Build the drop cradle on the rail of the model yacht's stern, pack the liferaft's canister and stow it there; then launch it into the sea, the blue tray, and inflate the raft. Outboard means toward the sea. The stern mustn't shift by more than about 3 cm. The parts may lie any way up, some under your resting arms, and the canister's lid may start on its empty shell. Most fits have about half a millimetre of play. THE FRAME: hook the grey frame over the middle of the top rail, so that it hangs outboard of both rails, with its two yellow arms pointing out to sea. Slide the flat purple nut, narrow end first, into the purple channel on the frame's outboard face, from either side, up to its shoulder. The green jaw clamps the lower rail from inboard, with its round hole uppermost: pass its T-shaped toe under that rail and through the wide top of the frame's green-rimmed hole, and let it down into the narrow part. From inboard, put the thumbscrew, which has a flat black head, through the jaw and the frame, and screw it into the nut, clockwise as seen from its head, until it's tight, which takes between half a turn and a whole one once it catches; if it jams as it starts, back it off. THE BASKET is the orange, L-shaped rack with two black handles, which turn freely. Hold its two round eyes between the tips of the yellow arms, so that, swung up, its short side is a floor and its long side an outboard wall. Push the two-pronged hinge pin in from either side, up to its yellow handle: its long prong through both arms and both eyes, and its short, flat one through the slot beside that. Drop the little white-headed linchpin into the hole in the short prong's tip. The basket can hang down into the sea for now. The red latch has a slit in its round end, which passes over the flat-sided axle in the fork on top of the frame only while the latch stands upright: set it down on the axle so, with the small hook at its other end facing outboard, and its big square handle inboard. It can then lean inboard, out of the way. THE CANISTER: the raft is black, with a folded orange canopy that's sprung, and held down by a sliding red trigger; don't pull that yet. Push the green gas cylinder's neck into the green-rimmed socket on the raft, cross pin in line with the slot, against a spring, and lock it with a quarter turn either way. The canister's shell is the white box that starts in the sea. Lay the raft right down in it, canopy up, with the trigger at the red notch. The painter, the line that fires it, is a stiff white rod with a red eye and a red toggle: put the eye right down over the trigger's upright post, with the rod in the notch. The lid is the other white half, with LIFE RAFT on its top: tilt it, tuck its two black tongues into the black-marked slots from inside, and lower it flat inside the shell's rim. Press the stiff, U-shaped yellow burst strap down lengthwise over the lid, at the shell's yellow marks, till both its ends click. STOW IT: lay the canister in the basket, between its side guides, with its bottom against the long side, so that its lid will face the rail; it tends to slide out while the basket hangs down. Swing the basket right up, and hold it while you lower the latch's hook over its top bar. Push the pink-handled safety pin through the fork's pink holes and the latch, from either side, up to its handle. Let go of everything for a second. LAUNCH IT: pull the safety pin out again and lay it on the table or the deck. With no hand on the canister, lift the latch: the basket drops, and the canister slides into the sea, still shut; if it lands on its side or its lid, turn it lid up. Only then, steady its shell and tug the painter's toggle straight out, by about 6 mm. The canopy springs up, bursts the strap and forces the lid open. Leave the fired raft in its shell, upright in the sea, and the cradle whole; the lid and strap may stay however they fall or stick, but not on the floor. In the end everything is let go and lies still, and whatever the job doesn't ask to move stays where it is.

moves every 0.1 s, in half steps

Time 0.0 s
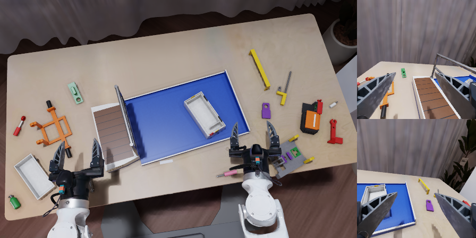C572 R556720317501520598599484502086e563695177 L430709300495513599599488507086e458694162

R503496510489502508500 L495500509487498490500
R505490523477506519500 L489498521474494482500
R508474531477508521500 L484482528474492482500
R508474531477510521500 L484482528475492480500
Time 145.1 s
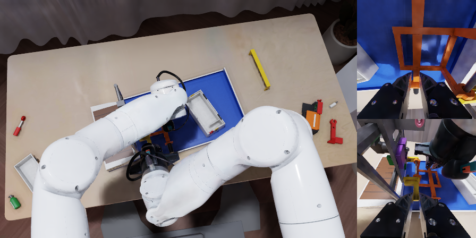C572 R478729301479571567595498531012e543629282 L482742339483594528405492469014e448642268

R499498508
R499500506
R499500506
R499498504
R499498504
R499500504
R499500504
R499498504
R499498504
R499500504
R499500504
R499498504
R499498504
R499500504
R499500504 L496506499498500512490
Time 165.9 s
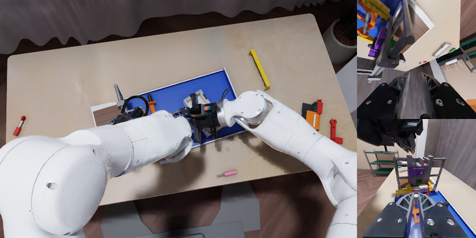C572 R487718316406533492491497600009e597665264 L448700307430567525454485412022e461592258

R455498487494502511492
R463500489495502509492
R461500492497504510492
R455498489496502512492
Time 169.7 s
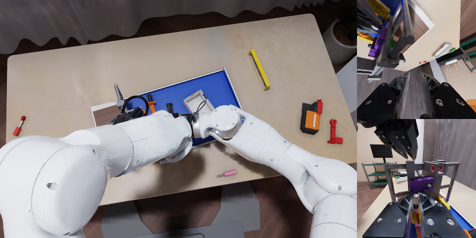C572 R469720312402518495495501600009e586675264 L448700307430567525454485412022e461592258

R498502500
R498504500
hold
hold
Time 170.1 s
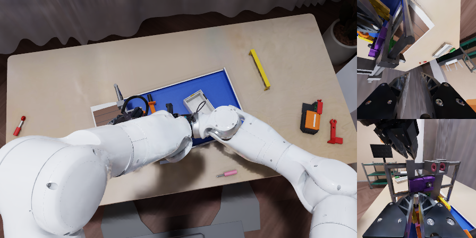C572 R469720312402518495495501600009e586676264 L448700307430567525454485412022e461592258

R500502500
R500504500
R500504500
R500504500
R500506500
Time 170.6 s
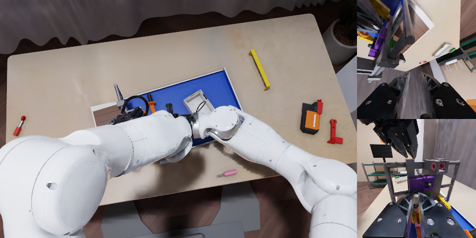C572 R469721312402518495495501600009e585676264 L448700307430567525454485412022e461592258

R500506500
R500506500
hold
hold
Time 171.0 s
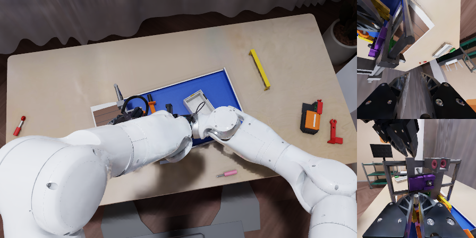C572 R469721312402518495495501600009e585676264 L448700307430567525454485412022e461592258

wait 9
R502500500497498504492
R502500500495498505492
R500502502
R500504502
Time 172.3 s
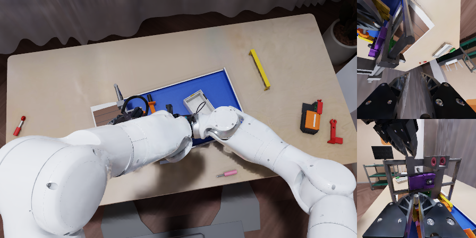C572 R469722312402516493494503600009e584677264 L448700307430567525454485412022e461592258

R500504502
R500504500
R500502500500500502514
R500500502500500500509
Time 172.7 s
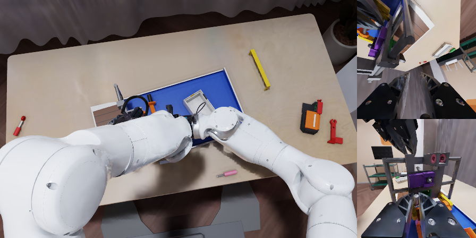C572 R469723312402516494494503600014e583677264 L448700307430567525454485412022e461592258

R500498500500500500506
R498496500
R498494500
hold
R512494502
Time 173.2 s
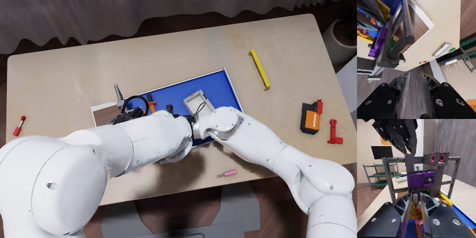C572 R469723312402516494494503600018e583677264 L448700307430567525454485412022e461592258

R520494501
R524496503
R514496502
R512496502
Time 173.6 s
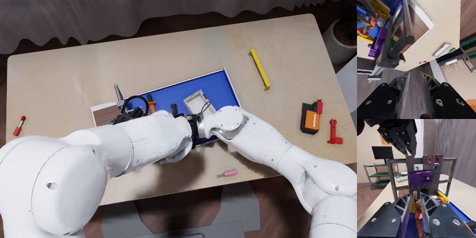C572 R473723312402516494494503600018e586676263 L448700307430567525454485412022e461592258

R512496500
R516496500
R516498500
R516498502
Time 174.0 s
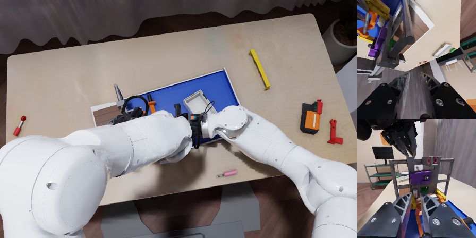C572 R476722312402516493494503600018e588676263 L448700307430567525454485412022e461592258

R508498501
hold
hold
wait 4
R522498499499500490500
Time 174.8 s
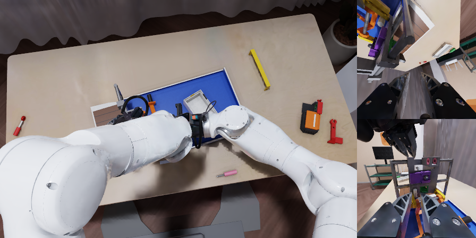C572 R477722312402517493494504600018e590674262 L448700307430567525454485412022e461592258

R545496498499502478500
R564492503500502470500
R569490500501502468500
R572490502501502468500
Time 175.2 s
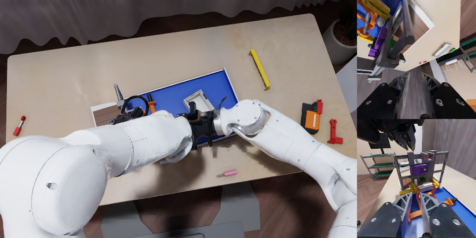C572 R489721312407537495497506600018e600667261 L448700307430567525454485412022e461592258

R571492500501500468500
R571496500500500470500
R571496500500502472500
R573500500500502472500
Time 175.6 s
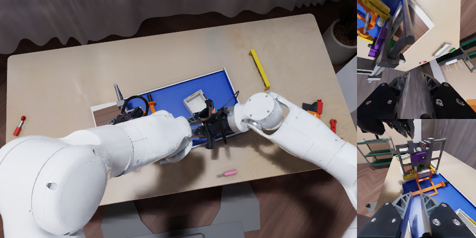C572 R504721312418557495500508600018e608658259 L448700307430567525454485412022e461592258

R571500500500500474500e527478482
R571502500499500476500e525482481
R568500502499502478500
R570502502501502478500
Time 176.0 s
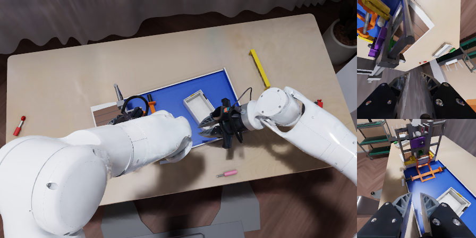C572 R517721312428569495501509600018e612654256 L448700307430567525454485412022e461592258

R570504502501502480500
R573506500499502480500
R572506502499502478500
R572506502501502480519
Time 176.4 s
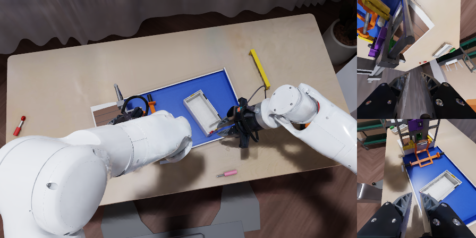C572 R533723312440580496504508600021e617649253 L448700307430567525454485412022e461592258

R571506500501500480519
R573506500499502480512
R570506502499502482500
R572508502499502482500
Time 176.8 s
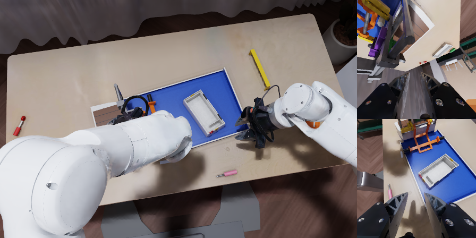C572 R547724312451587495505508600037e619646250 L448700307430567525454485412022e461592258

R572508502499502480500
R572508502501502480500
R572508502501502482500e510500483
R575508501499502482500e508500485
